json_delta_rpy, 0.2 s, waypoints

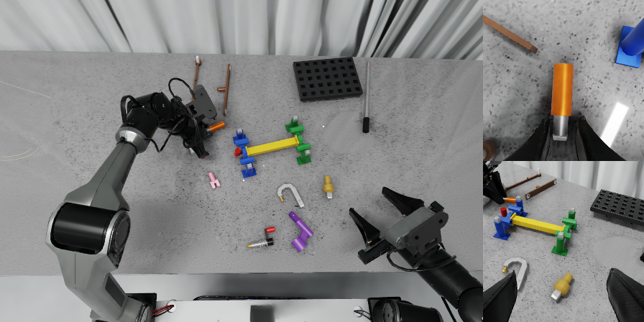R 208 -194 161, 80 46 -38, 53 -84 10, 68. L 431 151 16, 28 -42 -86, -88 -48 -5, 20. Camera 61 52 740, 37 0 -93, 2 -100 0

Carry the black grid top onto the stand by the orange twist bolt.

{"right": {"position": {"x": 0.0, "y": -0.1, "z": -0.2}, "rotation": {"roll": 0.0, "pitch": 0.1, "yaw": 0.1}, "grip": 0.69}, "left": {"position": {"x": 0.4, "y": 1.9, "z": 0.9}, "rotation": {"roll": -2.5, "pitch": 5.2, "yaw": -3.0}, "grip": 0.19}}
